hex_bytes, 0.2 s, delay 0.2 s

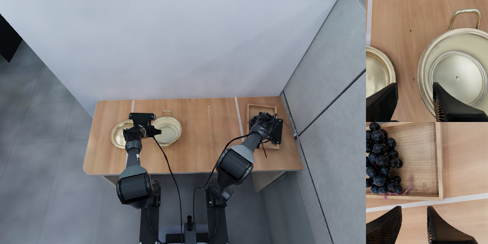R 324 914 449, 12 96 26, -22 28 -93, 31. L -199 930 483, 5 85 52, 100 -3 -6, 43. Camera 1037, -2 87 49, 100 2 0

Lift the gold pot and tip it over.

7FE805805800800800A7B8057FE80180080080083D
